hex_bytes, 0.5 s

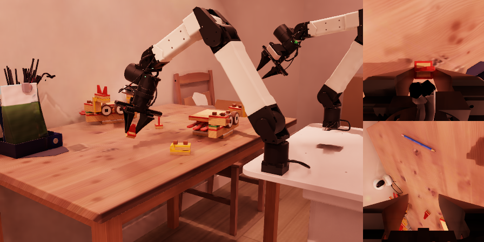R 350 117 1543, -62 71 33, 43 66 -62, 46. L -164 271 1115, -36 93 -3, -80 -32 -51, 31. Camera 334, 0 21 98, 100 0 0

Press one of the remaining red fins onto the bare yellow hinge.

8008008008008008007AEA196426CE8E7AD4B8DCAD
